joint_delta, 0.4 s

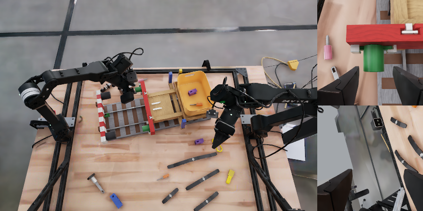R joints -5 61 55 -48 -51 46, -115 -208 255, -74 44 -50, 42 -27 -87, 57. L joints 34 96 66 -33 8 22, 204 120 111, 14 -46 -88, -98 -20 -5, 38. Camera -315 -10 1017, 43 1 -90, -1 -100 -1

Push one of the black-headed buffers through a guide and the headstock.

R500500500500500500501 L502476528448498501501
